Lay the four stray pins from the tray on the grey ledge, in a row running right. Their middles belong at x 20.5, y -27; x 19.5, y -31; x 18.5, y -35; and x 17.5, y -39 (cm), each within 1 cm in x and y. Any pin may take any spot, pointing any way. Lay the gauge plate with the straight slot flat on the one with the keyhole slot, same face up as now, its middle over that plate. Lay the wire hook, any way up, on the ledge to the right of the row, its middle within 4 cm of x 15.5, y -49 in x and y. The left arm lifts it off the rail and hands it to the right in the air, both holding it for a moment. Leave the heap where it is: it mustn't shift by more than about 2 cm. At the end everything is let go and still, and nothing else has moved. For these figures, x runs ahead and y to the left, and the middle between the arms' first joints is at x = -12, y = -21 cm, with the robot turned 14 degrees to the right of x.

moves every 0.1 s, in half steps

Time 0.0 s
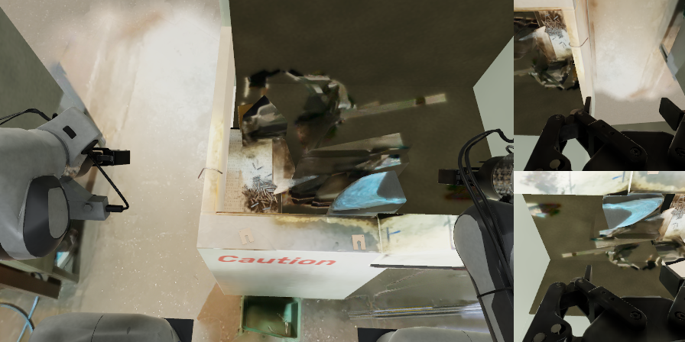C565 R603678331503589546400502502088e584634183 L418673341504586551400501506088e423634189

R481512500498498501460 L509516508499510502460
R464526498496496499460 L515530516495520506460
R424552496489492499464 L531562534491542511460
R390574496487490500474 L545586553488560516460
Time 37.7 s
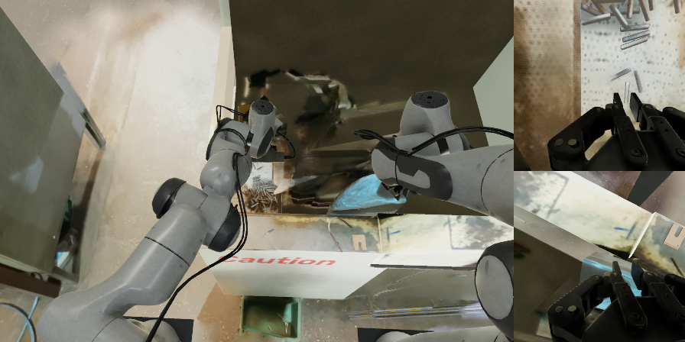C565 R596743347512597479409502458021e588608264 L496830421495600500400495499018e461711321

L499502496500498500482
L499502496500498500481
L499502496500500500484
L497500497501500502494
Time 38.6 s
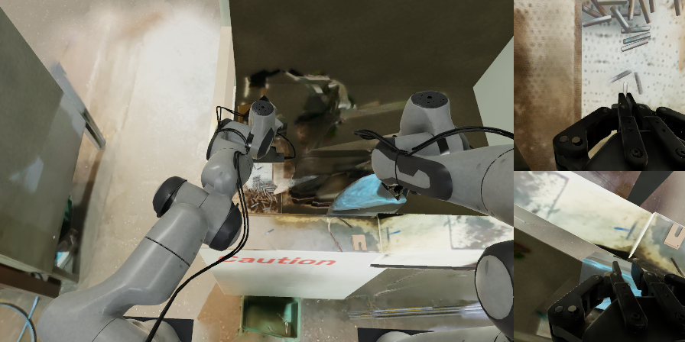C565 R596743347512597479409502458021e588608264 L496830420495600500400495498005e463707322

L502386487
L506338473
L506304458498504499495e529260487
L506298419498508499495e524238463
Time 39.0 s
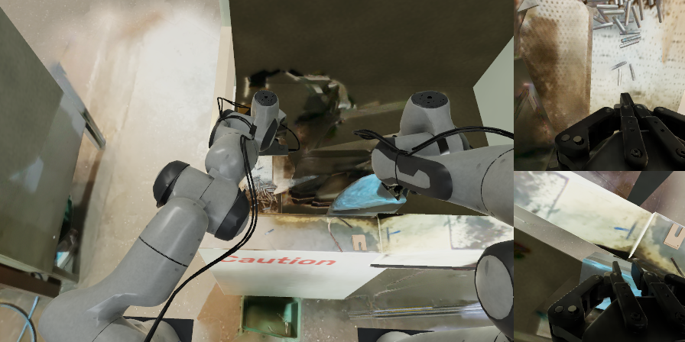C565 R596743347512597479409502458021e588608264 L498812421495600503400495497000e467687321

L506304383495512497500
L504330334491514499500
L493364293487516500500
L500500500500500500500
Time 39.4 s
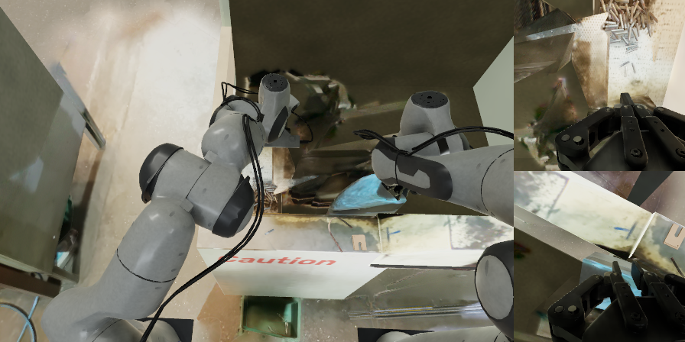C565 R596743347512597479409502458021e588608264 L507784410498600505400498502000e470659314

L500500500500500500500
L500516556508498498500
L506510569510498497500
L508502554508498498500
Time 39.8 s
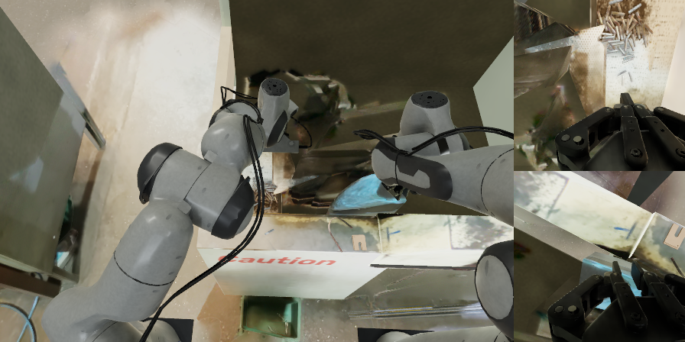C565 R596743347512597479409502458021e588608264 L505786408497600504400497502000e470657313

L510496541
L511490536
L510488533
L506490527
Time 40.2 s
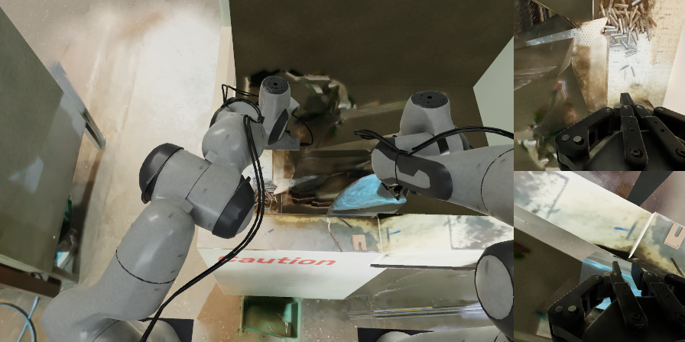C565 R596743347512597479409502458021e588608264 L507785412498600506400498502000e470658314

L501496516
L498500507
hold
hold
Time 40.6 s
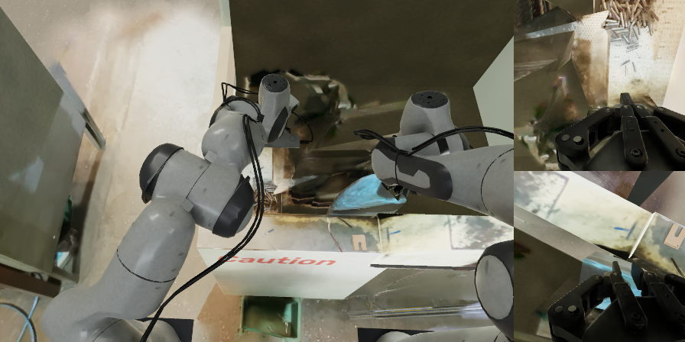C565 R596743347512597479409502458021e588608264 L507785414499600507400498501000e470659315

hold
L499498496
L499498496
L491514499496500501518
L482532501494498502518
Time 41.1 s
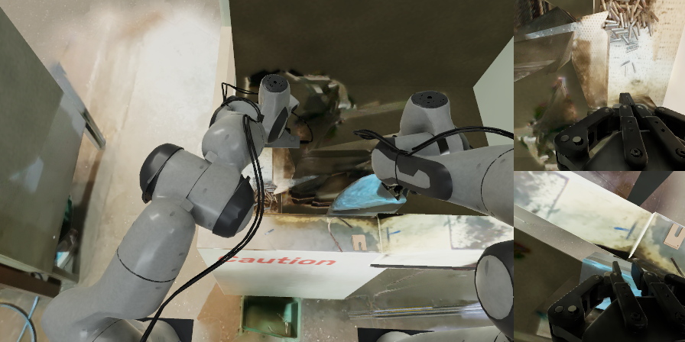C565 R596743347512597479409502458021e588608264 L506786413498600506400498501007e470661315

L467568508492496500516
L455600518490496501507
L456624522489496499500
L468638524491496499500
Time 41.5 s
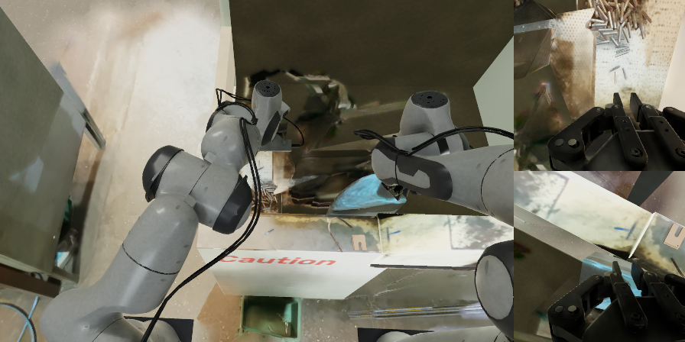C565 R596743347512597479409502458021e588608264 L498799414495600502400495498018e469669319

L486626523493498496500
L501612523494500495500
L513582521496502493500
L518558519498502492500
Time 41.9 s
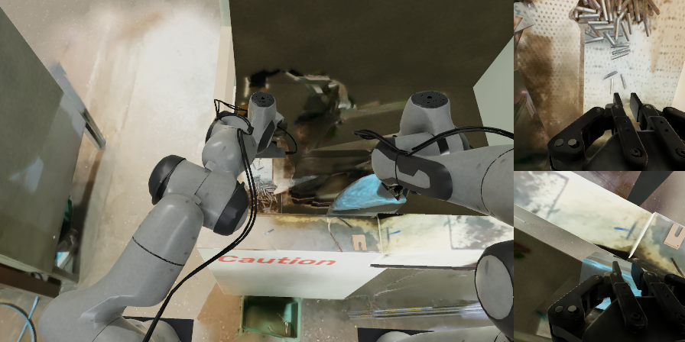C565 R596743347512597479409502458021e588608264 L495815416494600499400494498018e467685322

L519530515500502492500
L518512511500500494500
L517502507498500494500
L514498504498500494500
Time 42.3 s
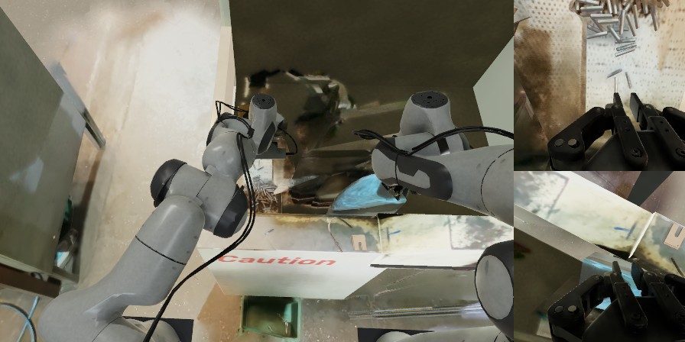C565 R596743347512597479409502458021e588608264 L496818418495600500400495498018e466690323

L511500503498500494500
L508502500498500494500
L508502498
L506502498
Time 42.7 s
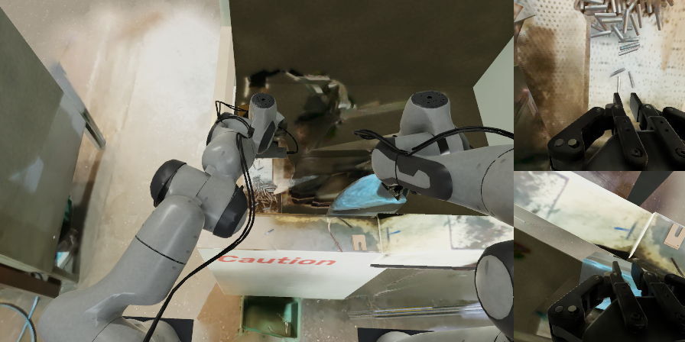C565 R596743347512597479409502458021e588608264 L497818418496600500400496497018e466690323

hold
hold
hold
hold
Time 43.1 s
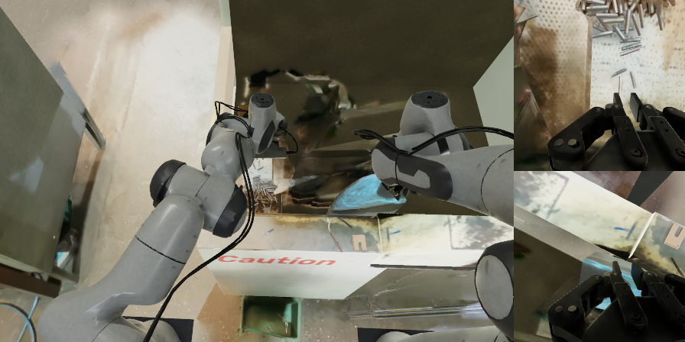C565 R596743347512597479409502458021e588608264 L498818418497600499400497498018e466690323

hold
hold
L498508501
L498516501
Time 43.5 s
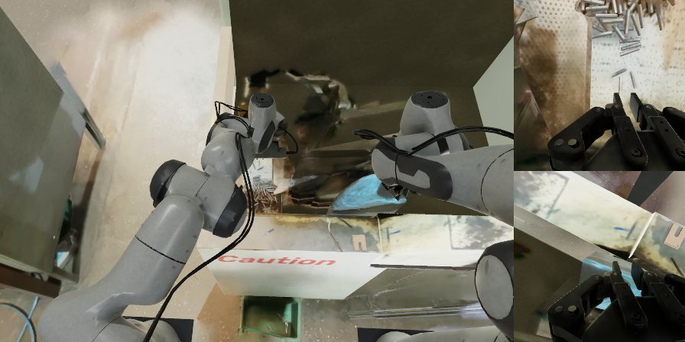C565 R596743347512597479409502458021e588608264 L498818418497600499400497498018e466691323

L497528503
L497538503
L497542505
L500544506
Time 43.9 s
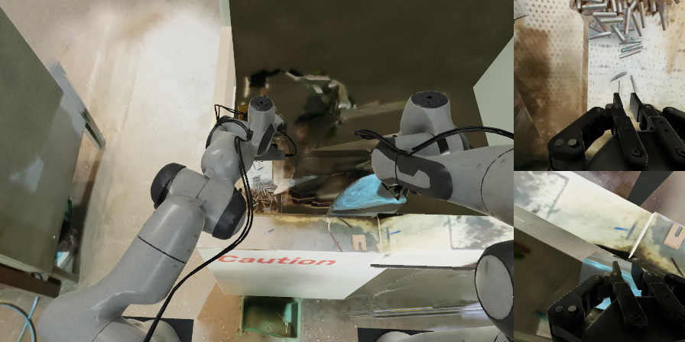C565 R596743347512597479409502458021e588608264 L497823418497600499400497499018e465695323

L502540508
L502534508
L504526507
L504520507
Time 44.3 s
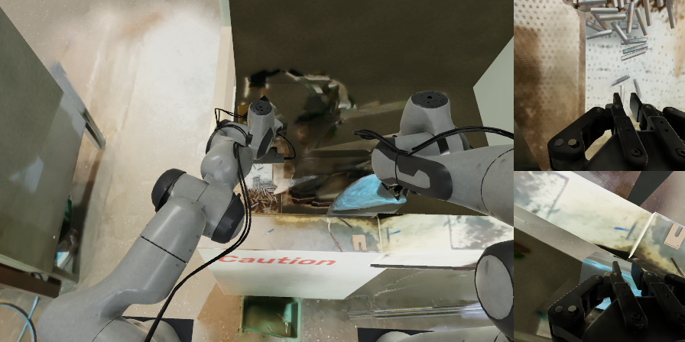C565 R596743347512597479409502458021e588608264 L497828418497600499400497499018e464701323

L504514507
L504510505
L502508506
L501508504
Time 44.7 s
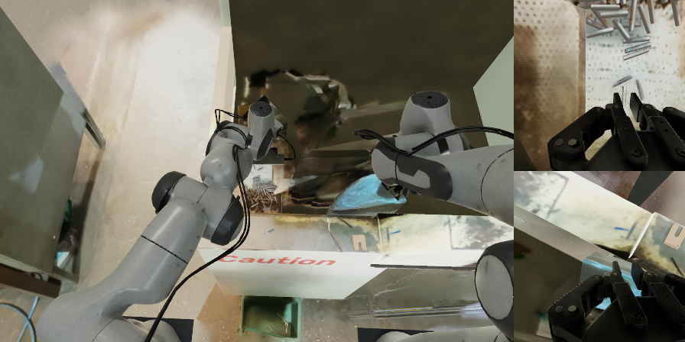C565 R596743347512597479409502458021e588608264 L497830418498600499400498499018e463704323

L501508504
L501506504
L503504503
L503502503
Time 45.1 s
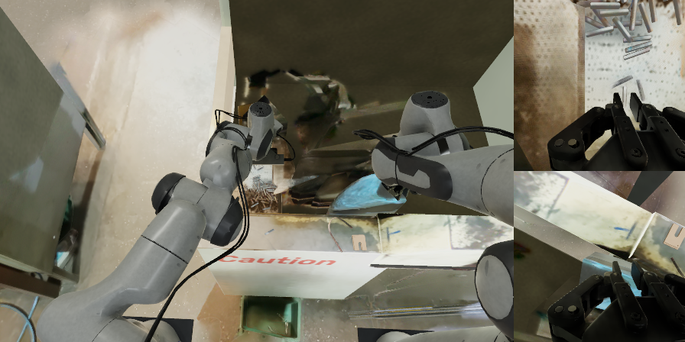C565 R596743347512597479409502458021e588608264 L497830418498600499400498500018e463705323

hold
hold
hold
hold
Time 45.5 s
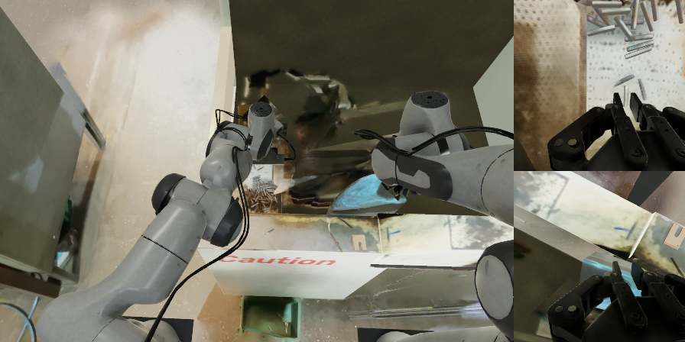C565 R596743347512597479409502458021e588608264 L497830419498600499400498499018e463706322

hold
hold
hold
hold
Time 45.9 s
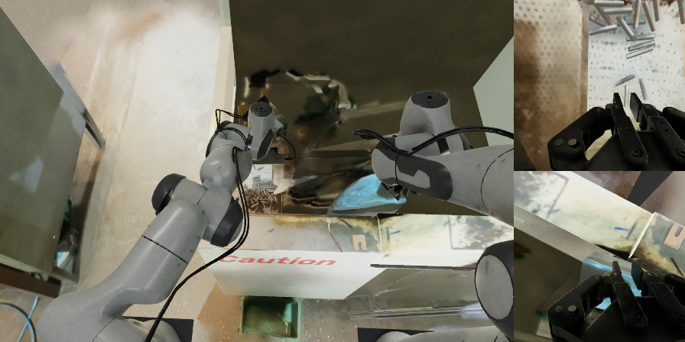C565 R596743347512597479409502458021e588608264 L497830419498600499400498498018e463706322

hold
L498502499501500502482
L498500499501500502482
L498500499501500502484
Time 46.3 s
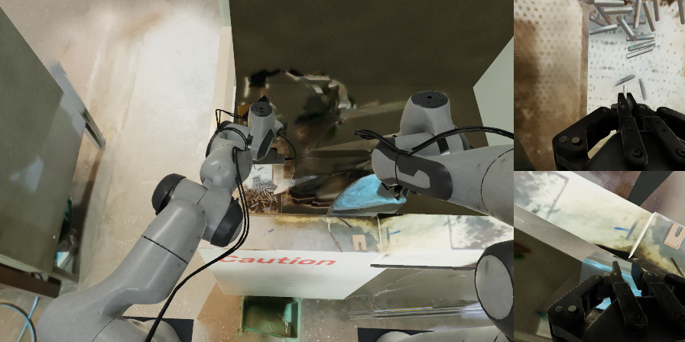C565 R596743347512597479409502458021e588608264 L497830419498600499400498498006e463706322

L498500499501500502494
L498500499500500500495
L499500498500500500495
L499482496500500500495
L498466494
L499426490
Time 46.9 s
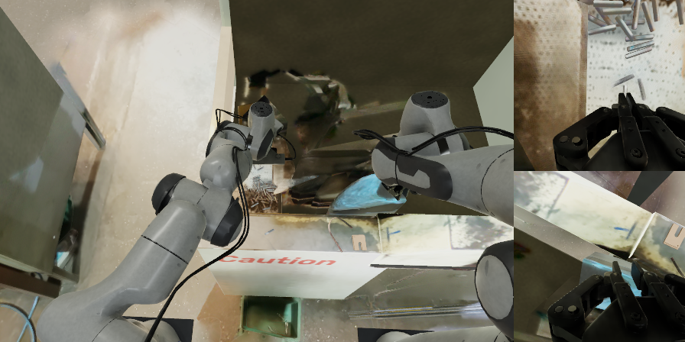C565 R596743347512597479409502458021e588608264 L497830419497600499400497498005e463704323

L500388485
L501342468
L499312450498504501495
L502306410496508501495
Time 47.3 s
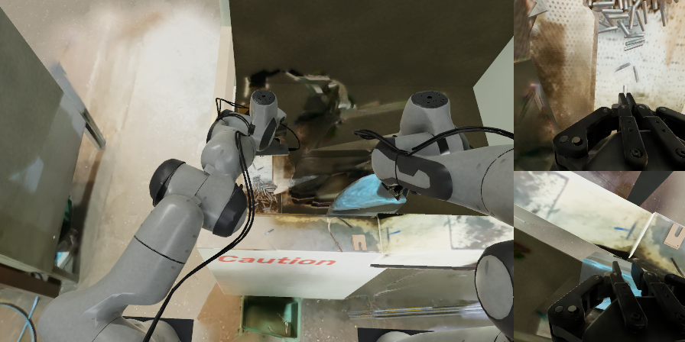C565 R596743347512597479409502458021e588608264 L500811419498600501400498497005e466685322

L499312375496512501495
L500328341496514501495e501248416
L494346316496516501495e490262399
L491358300496516499495
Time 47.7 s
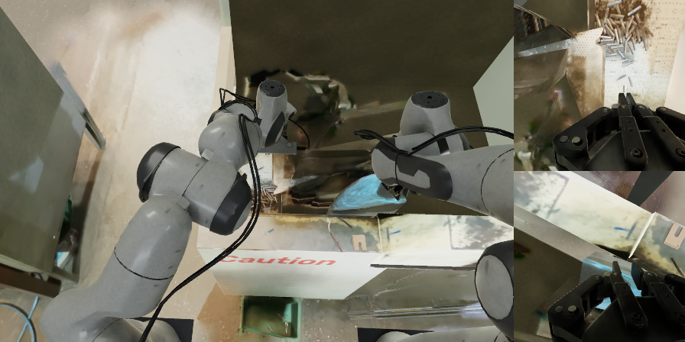C565 R596743347512597479409502458021e588608264 L505788405497600500400497503005e469657314

L496362296497514497495
L499360299499514496495
L503360305499514496495
L504370302501512496495
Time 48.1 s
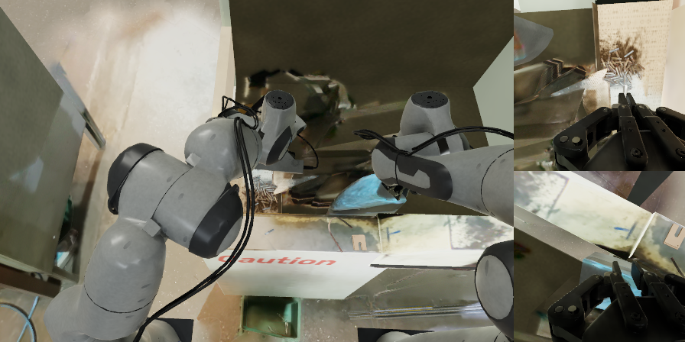C565 R596743347512597479409502458021e588608264 L509770380498600498401498511005e466634298

L506382302501510496495
L508416295503508495495
L511446290503506495495
L511490302
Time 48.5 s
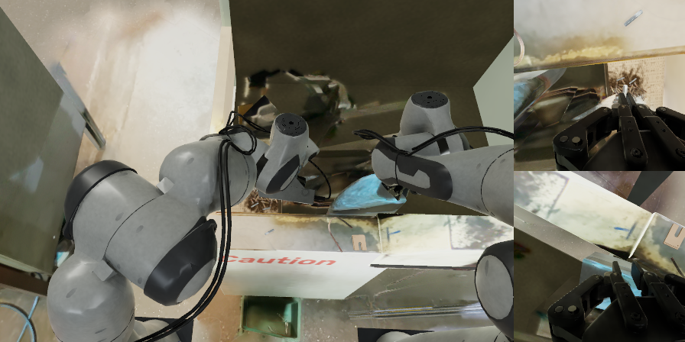C565 R596743347512597479409502458021e588608264 L514759352498600498401498516005e460620283

L507522318
L500550368
L492566412
L487556456
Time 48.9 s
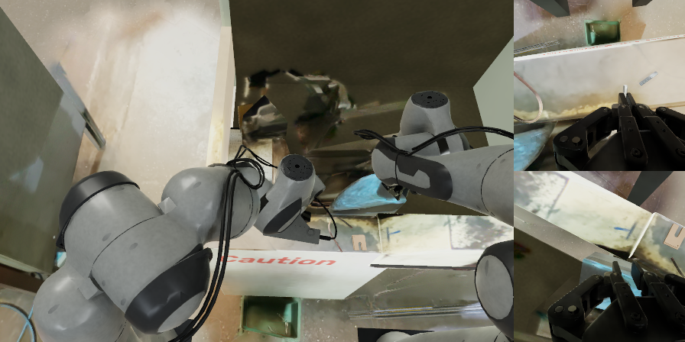C565 R596743347512597479409502458021e588608264 L516766333498600498402499517005e460617277

L488546483
L492534494
L497526497
L499516496501496496495
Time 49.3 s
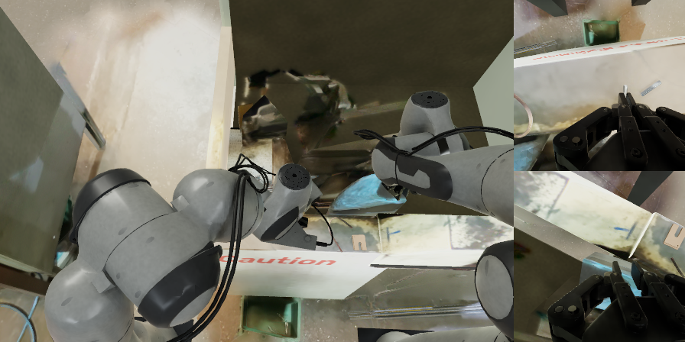C565 R596743347512597479409502458021e588608264 L515771332498600499402498517005e463619278

L501510496501496496495
L501504496501496496495
L501502496501496496495
L501500496501496496495
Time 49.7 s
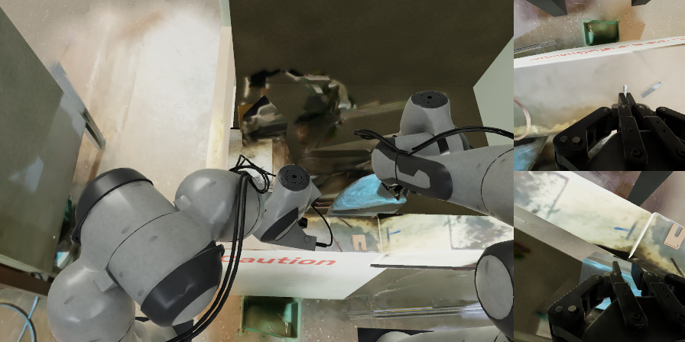C565 R596743347512597479409502458021e588608264 L515772332498600499401498517005e463620279

L501500496501496496495
L501502496
L498502494
L496500495
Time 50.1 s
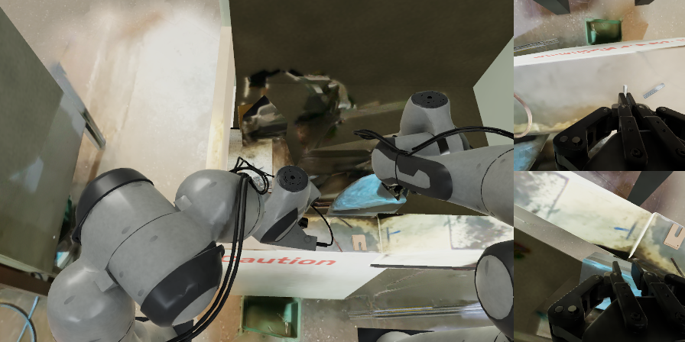C565 R596743347512597479409502458021e588608264 L515772331499600499401499515005e463620279

L497500497
hold
hold
hold
hold
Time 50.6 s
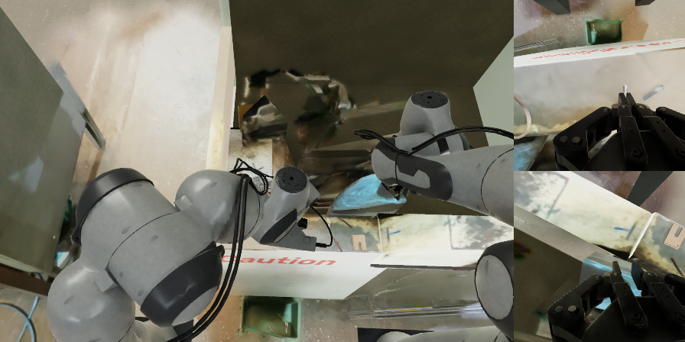C565 R596743347512597479409502458021e588608264 L515772331499600499401499515005e463620279

L500496500500502500514
L500496500500502500513
L500496500500502500513
L500496500
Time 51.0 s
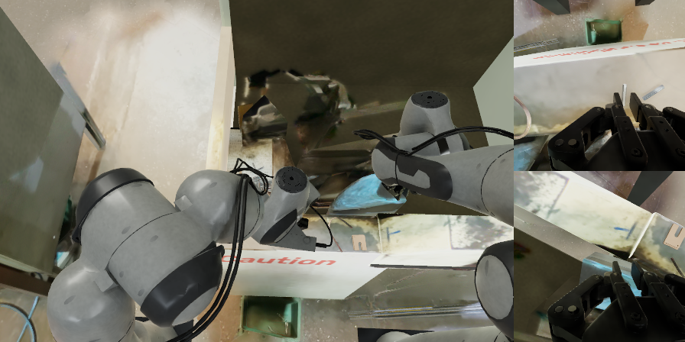C565 R596743347512597479409502458021e588608264 L515772331499600499401500515018e463619279

L499470502
L499444502
L491412538498518501500
L478390572497534503500
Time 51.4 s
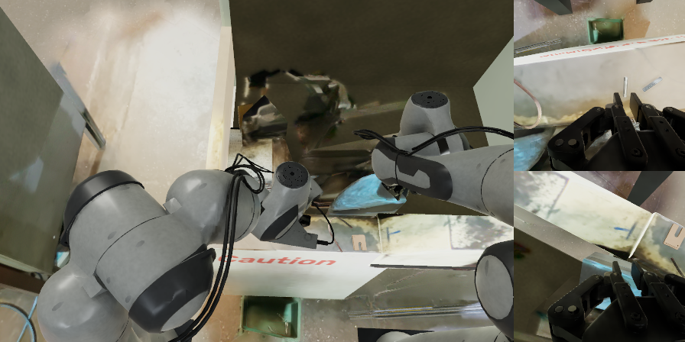C565 R596743347512597479409502458021e588608264 L516766333501600499402501520018e460617277

L465410624497554505500
L455440662496566507500
L452498678497568509500
L456546683495566510500
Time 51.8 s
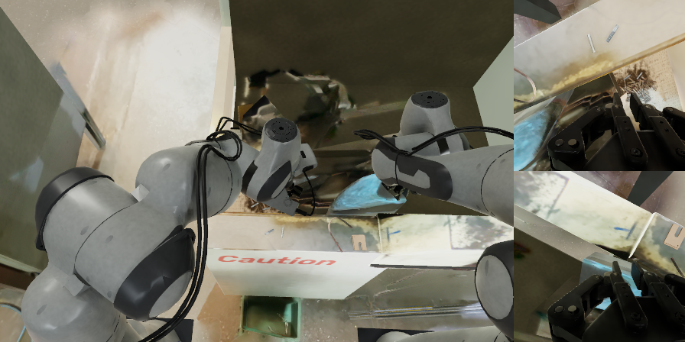C565 R596743347512597479409502458021e588608264 L510754354502600499413502549018e455617281

L463596679495560512500
L472626674495554512500
L477646666493548511500
L481654663493546511500
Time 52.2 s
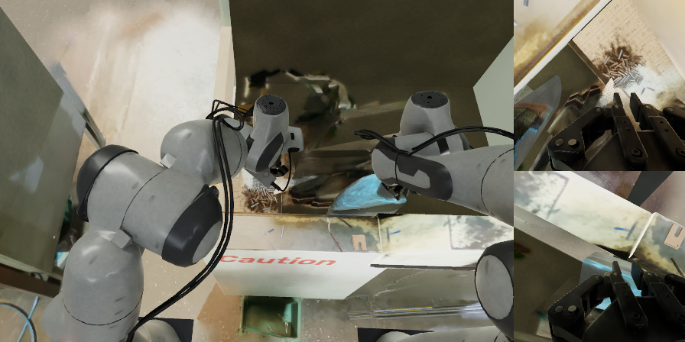C565 R596743347512597479409502458021e588608264 L504768378499600499429500570018e460630297

L480656661494542508500
L480658661494542508500
L482668648494536506500
L487678636494532506500
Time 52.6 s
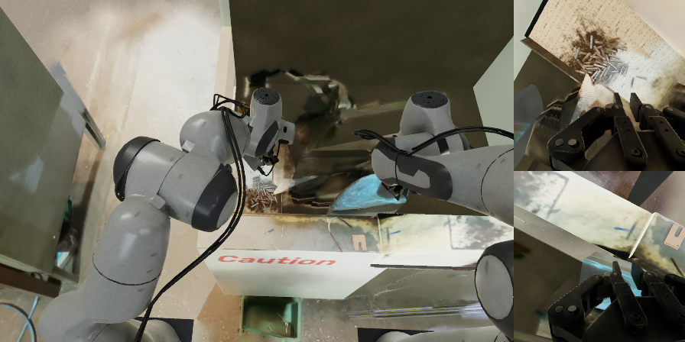C565 R596743347512597479409502458021e588608264 L500788399497600498444500583018e463651314

L495680608495522506500
L500678584497516505500
L505646557497510505500
L506614540497506505500
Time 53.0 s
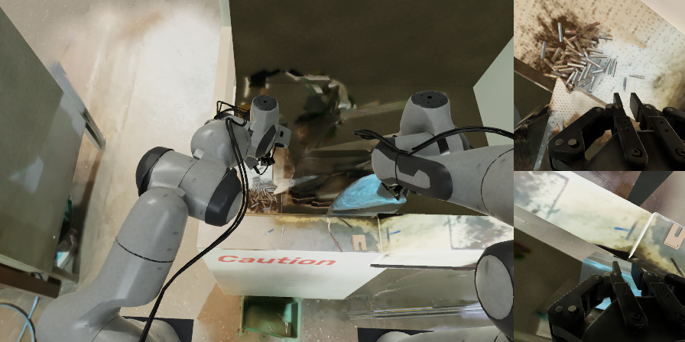C565 R596743347512597479409502458021e588608264 L500811408497600498450500587018e464674323

L504570528497504505500
L501538523497504505500
L496518516497502505500
L493512512497502505500
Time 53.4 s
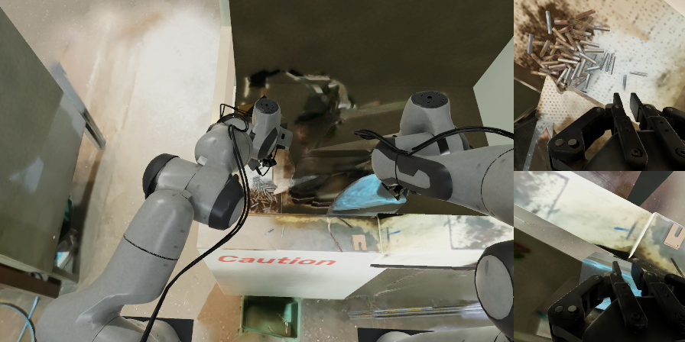C565 R596743347512597479409502458021e588608264 L501816411497600498451500587018e464682324

L490512507497502505500
L489514504495502506500
L492514502
L497510503
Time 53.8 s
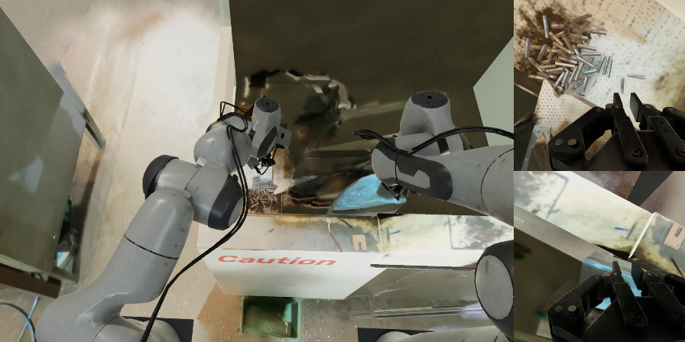C565 R596743347512597479409502458021e588608264 L500817411495600497452501588018e463684324

L501506502
hold
hold
L502496499
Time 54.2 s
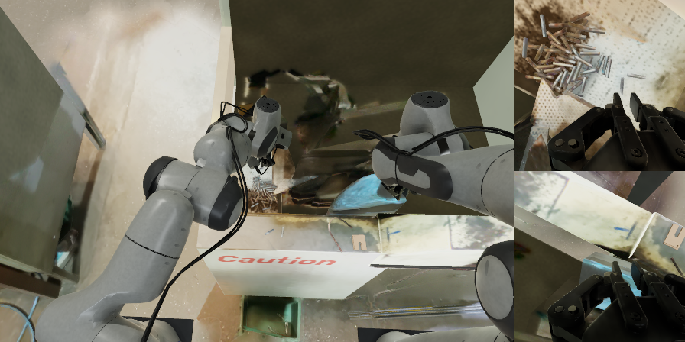C565 R596743347512597479409502458021e588608264 L500818412495600496452501588018e463686324

L499496498
hold
hold
hold
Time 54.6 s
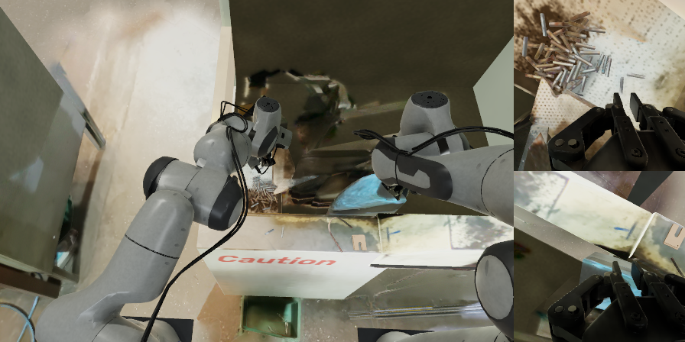C565 R596743347512597479409502458021e588608264 L500818412495600497452501587018e463686324

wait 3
L497506497
L493514498
L491526499501502502500
L490536501
L491544505
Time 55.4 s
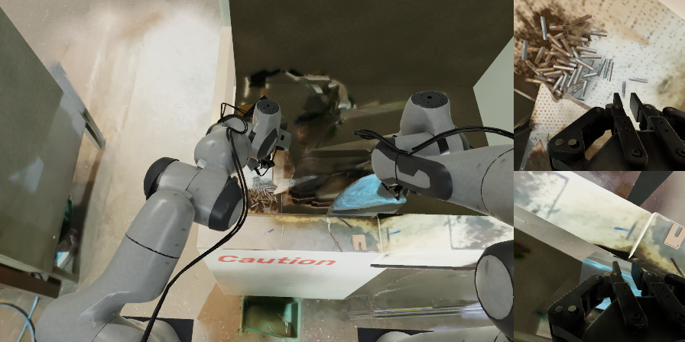C565 R596743347512597479409502458021e588608264 L499821411494600496452501588018e463687324

L493546511
L496544514
L499540517
L500532519
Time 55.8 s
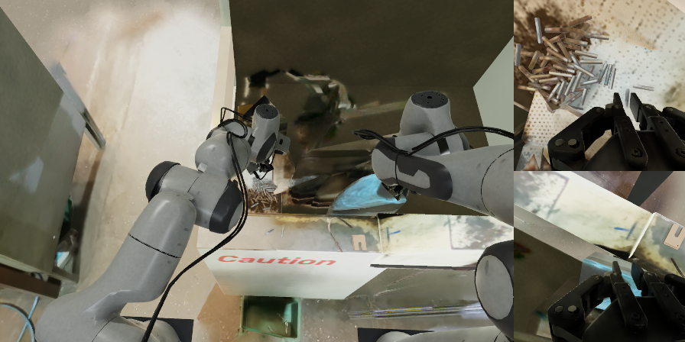C565 R596743347512597479409502458021e588608264 L498826410494600495452501588018e463691324

L501526518
L501522518
L501518516
L501516516
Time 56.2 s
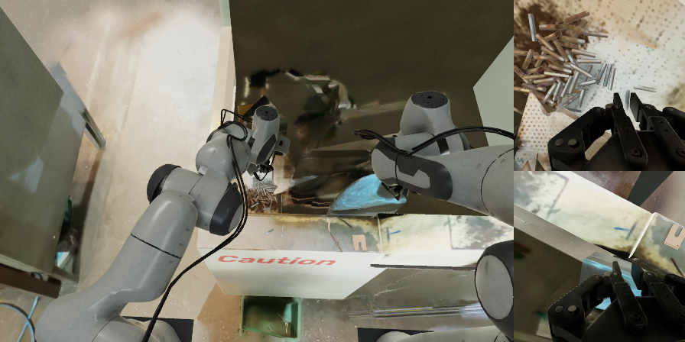C565 R596743347512597479409502458021e588608264 L498828410494600495452501588018e463694324

L500514515
L500514513
L500514513
L500512513
